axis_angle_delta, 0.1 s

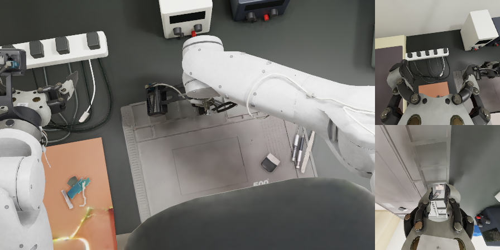R 426 -45 22, -1 0 -100, 100 -5 -1, 29. L 459 250 280, 81 -10 -57, -13 -99 -1, 121. Camera 190 26 1078, 17 -3 -99, -16 -99 0

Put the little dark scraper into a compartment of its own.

right position: 0.1 0.0 0.3; rotation: -0.03 -0.62 -0.78 0.4; gripper: 3.7
